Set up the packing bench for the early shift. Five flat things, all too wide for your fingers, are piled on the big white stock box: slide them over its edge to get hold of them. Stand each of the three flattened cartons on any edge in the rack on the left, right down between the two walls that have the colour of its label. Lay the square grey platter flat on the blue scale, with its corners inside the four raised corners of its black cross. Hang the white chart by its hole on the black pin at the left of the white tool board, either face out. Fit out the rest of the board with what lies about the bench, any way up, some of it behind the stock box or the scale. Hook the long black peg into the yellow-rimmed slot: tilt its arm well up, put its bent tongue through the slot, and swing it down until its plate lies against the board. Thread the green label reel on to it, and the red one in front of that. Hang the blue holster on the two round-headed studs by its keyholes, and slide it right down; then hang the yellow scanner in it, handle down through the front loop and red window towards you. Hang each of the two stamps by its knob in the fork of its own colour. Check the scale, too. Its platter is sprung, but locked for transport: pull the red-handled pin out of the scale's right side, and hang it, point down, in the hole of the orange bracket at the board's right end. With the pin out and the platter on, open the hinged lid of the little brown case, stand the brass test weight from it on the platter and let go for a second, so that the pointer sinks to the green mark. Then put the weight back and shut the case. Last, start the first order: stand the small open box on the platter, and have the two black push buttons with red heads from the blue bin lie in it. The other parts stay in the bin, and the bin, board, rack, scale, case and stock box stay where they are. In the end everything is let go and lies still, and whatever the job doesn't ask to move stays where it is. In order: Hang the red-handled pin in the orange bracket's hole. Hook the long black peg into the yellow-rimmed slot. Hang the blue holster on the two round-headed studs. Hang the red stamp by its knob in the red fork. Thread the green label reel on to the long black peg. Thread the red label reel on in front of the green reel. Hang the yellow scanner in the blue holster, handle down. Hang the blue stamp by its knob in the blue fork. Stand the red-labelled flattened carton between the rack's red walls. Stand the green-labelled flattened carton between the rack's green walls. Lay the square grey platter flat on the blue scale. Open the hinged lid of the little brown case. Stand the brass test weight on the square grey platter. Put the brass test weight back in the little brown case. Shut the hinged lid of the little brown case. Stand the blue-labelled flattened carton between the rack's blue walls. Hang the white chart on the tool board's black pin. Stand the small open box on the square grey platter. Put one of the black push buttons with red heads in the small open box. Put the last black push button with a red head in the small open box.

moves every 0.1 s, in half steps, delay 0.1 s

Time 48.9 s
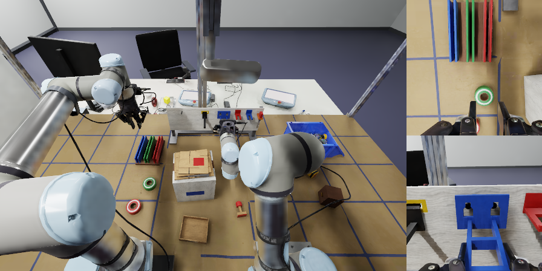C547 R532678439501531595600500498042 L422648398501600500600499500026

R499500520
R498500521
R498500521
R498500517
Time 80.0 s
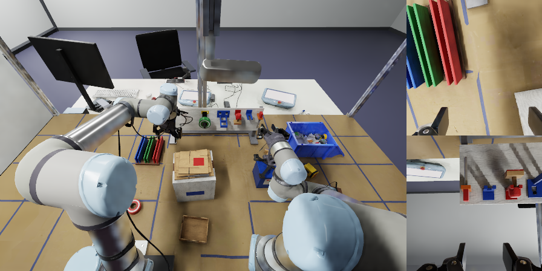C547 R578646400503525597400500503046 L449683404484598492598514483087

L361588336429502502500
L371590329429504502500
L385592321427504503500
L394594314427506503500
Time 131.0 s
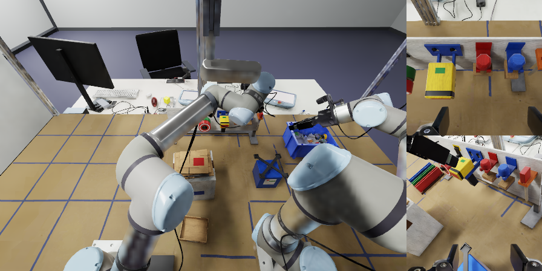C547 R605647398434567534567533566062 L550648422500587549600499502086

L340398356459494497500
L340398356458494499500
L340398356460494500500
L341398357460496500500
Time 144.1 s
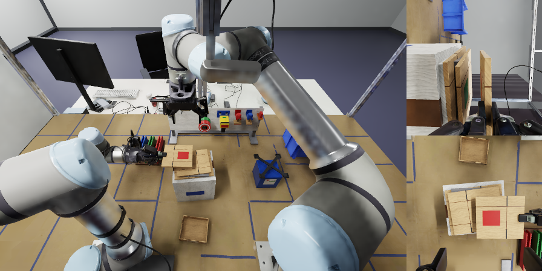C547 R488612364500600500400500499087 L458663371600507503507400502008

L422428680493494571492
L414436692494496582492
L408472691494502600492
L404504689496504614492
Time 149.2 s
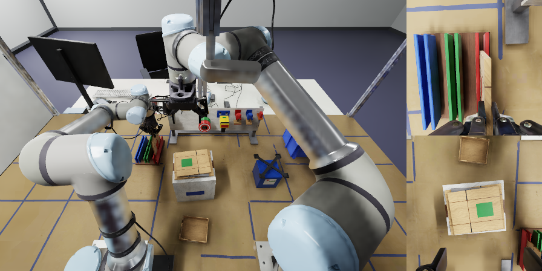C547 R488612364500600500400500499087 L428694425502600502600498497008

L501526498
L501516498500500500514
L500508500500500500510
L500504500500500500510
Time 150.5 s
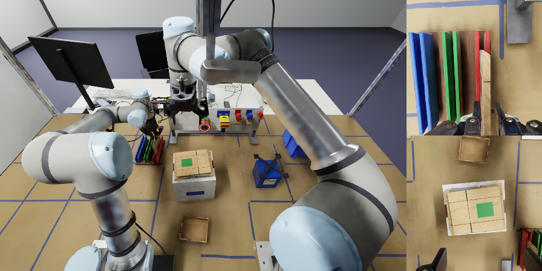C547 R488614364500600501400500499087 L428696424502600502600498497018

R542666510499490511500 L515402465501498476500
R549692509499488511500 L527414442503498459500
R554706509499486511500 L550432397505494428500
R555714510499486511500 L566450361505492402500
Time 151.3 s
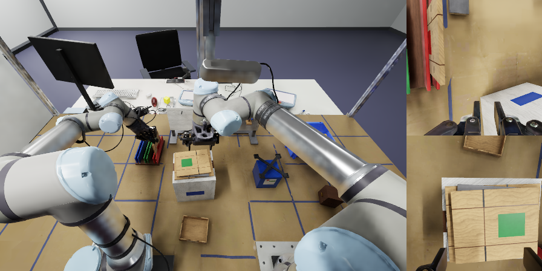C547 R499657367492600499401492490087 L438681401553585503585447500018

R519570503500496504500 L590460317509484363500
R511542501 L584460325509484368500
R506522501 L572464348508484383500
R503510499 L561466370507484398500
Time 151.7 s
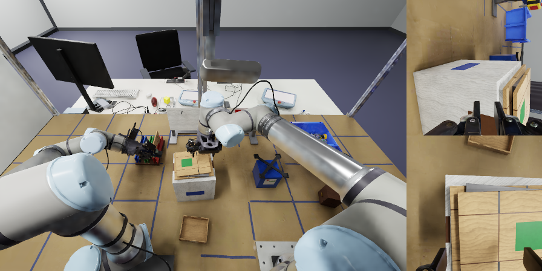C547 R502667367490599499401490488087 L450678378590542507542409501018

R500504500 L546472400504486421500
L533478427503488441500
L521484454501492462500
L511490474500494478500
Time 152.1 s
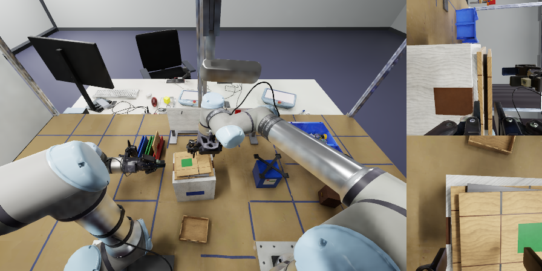C547 R502668367490599499401490487087 L456675364599507512507400500018

L506494488501496489500
L503496495
hold
hold
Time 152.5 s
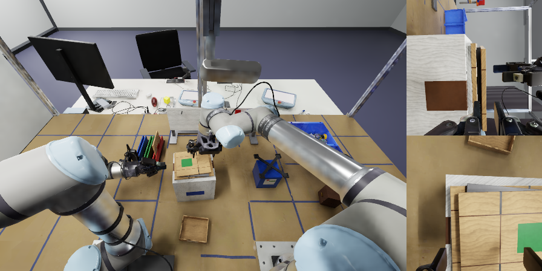C547 R502668367489599499401489487087 L457674362599500514500400500018

hold
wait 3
R498516499
R496532500
R493546501
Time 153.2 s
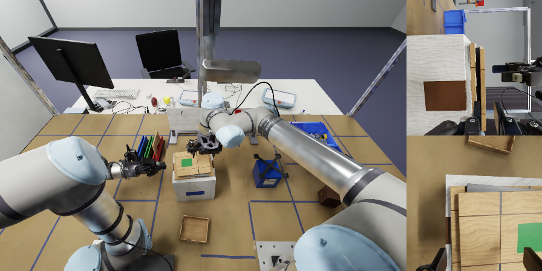C547 R502668367489599499401489487087 L457673362599500514500400500018

R491558500
R489550499
R490540497
R482526495
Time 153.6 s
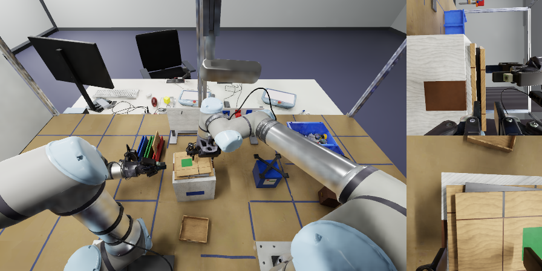C547 R501674368489599499401489487087 L457673362599500514500400500018

R476518495
R465510494
R456506494
R449502494
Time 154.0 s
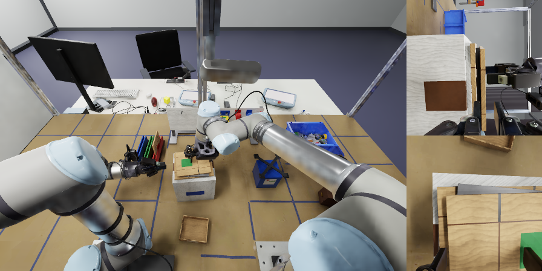C547 R498676367489599499401489487087 L457673362599500514500400500018

R445500494
R445500494
R443500493
R457500496
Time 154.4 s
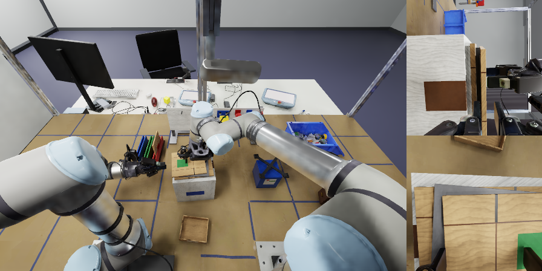C547 R493676366489599499401489487087 L457673362599500514500400500018

R471500496
R483500498
R491500500
R496500500
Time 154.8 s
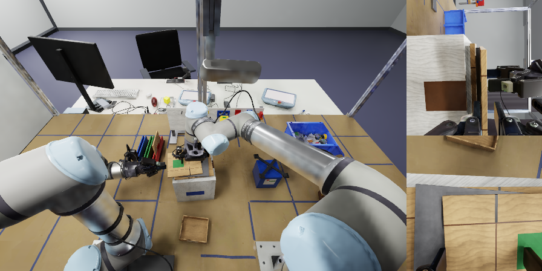C547 R488676366489599499401489487087 L457673362599500514500400500018

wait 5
L504500502
L507498504
L515498505
L521498506
L530498506
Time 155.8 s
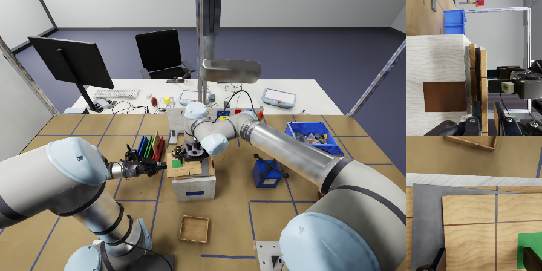C547 R487676366489599499401489487087 L458673362599500514500400500018

L537500507
L531502505
L522502505
R504496500 L513502502500502500482
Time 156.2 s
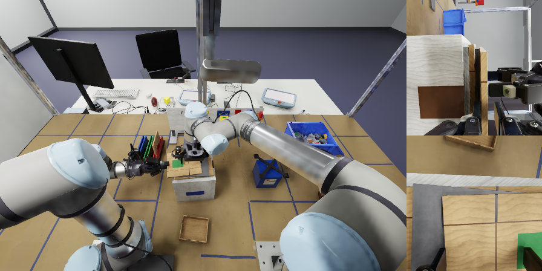C547 R487676366489599499401489487087 L462673363599500514500400500018

R509490500 L506502501500502500482
R511480501 L502502501500502500482
R509468500
R505424498502500496500 L500502500500500500489
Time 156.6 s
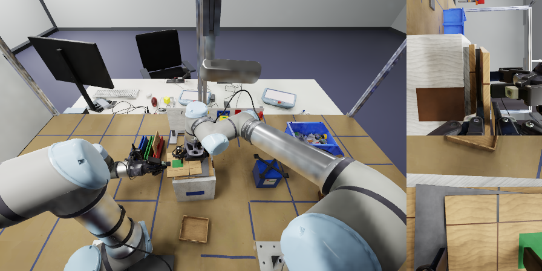C547 R488675366490599499401490487087 L463673363599500514500400500009

R504384497 L500500500500500500492
R500340496502500492500 L500500500500500500492
R497308492502500492500 L500500500500500500492
R498286490501500489500
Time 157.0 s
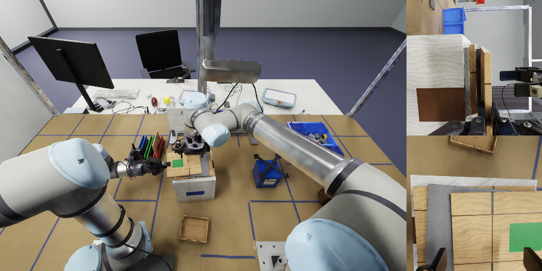C547 R489663366491600499401491487087 L463674363599500513500400500008

R498276490501500489500
R499280488501500489500
R499290488501500489500
R498316490502500492500
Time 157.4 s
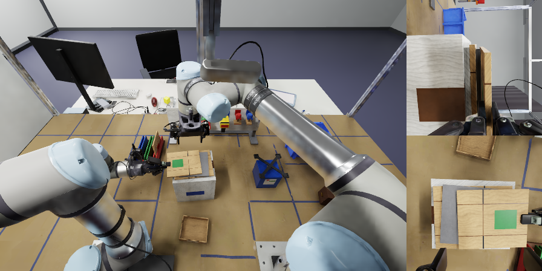C547 R488637365496600500401496487087 L463674363599500513500400500008

R498340490502500492500
R499380493
R499410493
R500444496
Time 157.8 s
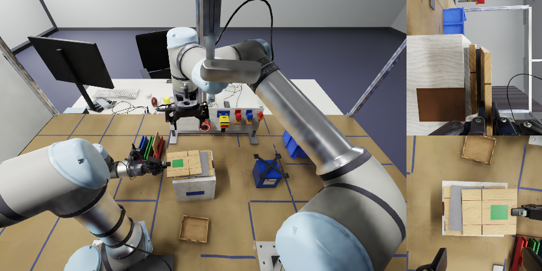C547 R488617364499600501401499487087 L463674363599500513500400500008

R499468497
R499484497
R498492499
hold
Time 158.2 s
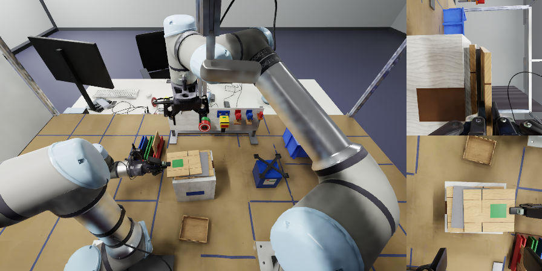C547 R488612364500600501401500487087 L463674363599500513500400500008

hold
hold
hold
hold
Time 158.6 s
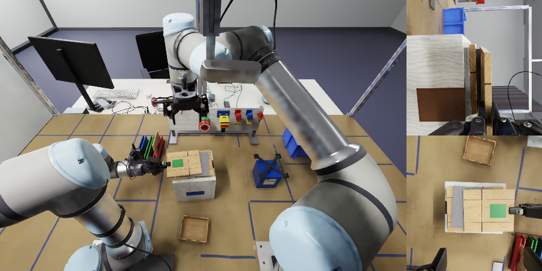C547 R488611364500600501401500487087 L463674363599500513500400500008

hold
hold
hold
hold
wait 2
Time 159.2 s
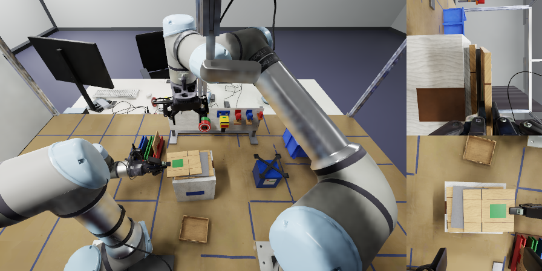C547 R488612364500600501401500487087 L463674363599500513500400500008

hold
L496482500
L489464499
L480448503499500502492
L473438509499502506492
L449430530498506517492
L427424551497510528492
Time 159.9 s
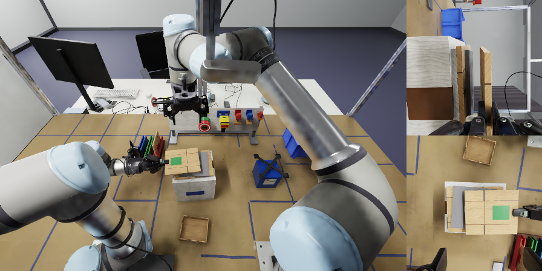C547 R488612364500600501401500487087 L461668363599501513501400501008

L400416577497514546492
L378408600496518561492
L360408617497518577492
L349412630498516589492
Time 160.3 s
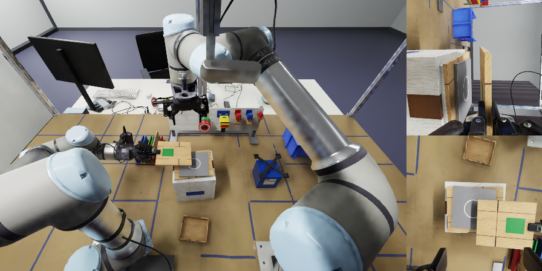C547 R488612364500600501401500487087 L450659371598517507517401501008

L340428643500514603492
L336446652500510614492
L339480663502506624492
L344510670505504632492
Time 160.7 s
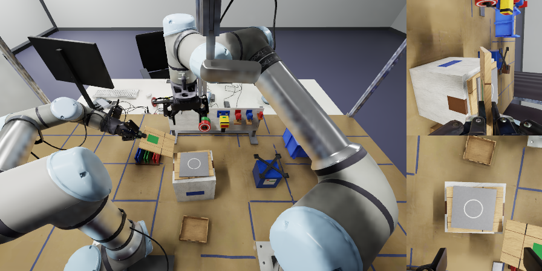C547 R488612364500600501401500487087 L432650387584555499555416499008

L370556674505500632492
L394592675506498631492
L436622662506498617492
L469644650506498604492
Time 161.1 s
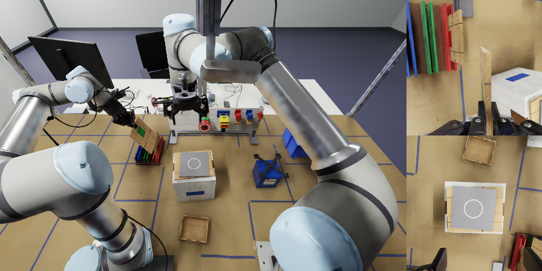C547 R488612364500600501401500487087 L416656406543590498590457497008

L494628618505498579492
L508610591503498560492
L510574559502498537492
L509546536502500523492
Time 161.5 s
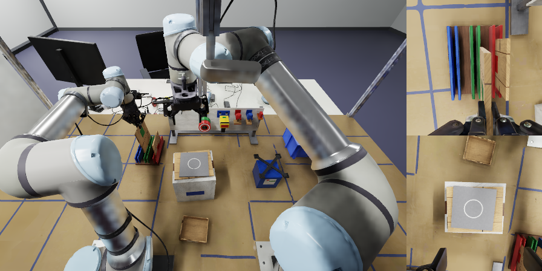C547 R488612364500600501401500487087 L413671421507600499600493497008

L505524521501500512492
L504512511
L502506505
L500504504
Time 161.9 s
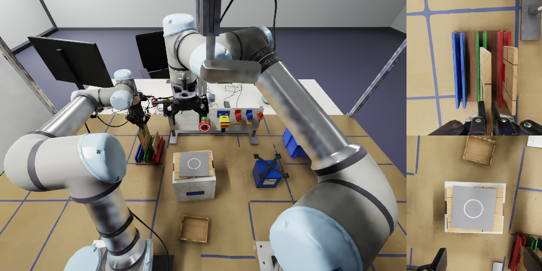C547 R488612364500600501401500487087 L414675425500600500600500497008

hold
hold
hold
hold
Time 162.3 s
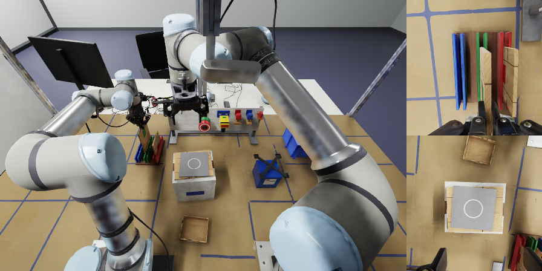C547 R488612364500600501401500487087 L414676425500600500600500497008

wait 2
L501502498
L500504500502500496492
L500508500
L500512500
L501516498
L501518498
L501520498
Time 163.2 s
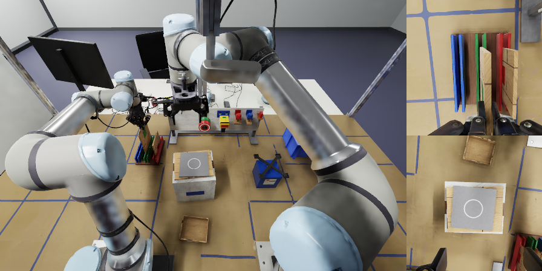C547 R488612364500600501401500487087 L414677425501600500600499497008

L499522497
L498524499
L498526499
L500520500
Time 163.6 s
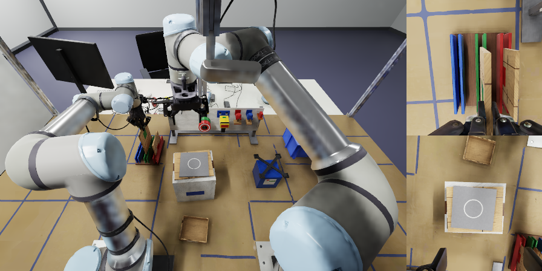C547 R488612364500600501401500487087 L414679425501600501600499497008

L500516500
L501510498
L501506498
L501504498
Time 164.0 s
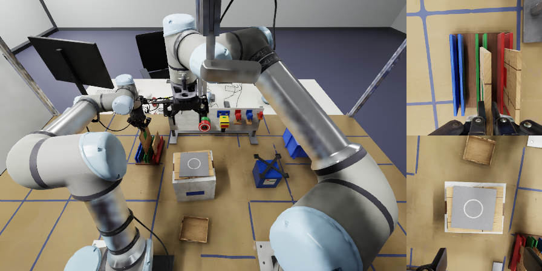C547 R488612364500600501401500487087 L414681425501600501600499497008

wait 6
L500516500
L500534500
L500546500
L500554500
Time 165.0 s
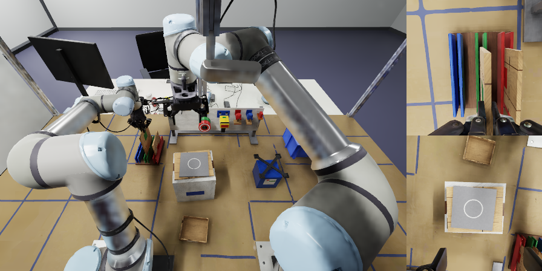C547 R488612364500600501401500487087 L414683425502600501600499497008

L500554500
L500552500
L498538499
L498524499
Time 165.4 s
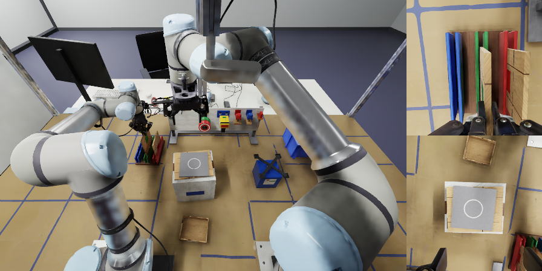C547 R488612364500600501401500487087 L414690425501600501600499497008

L498512499500500500514
L499506502500500500510
L499502502500500500510
L499500502500500500510
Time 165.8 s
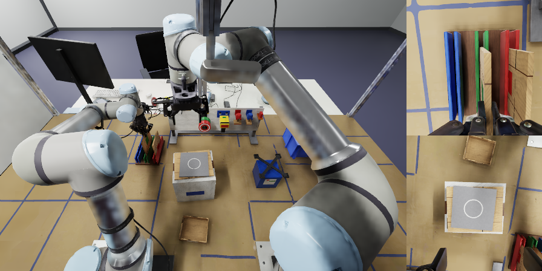C547 R488612364500600501401500487087 L414692425501600501600499497008

L499500502500500500509
hold
hold
hold
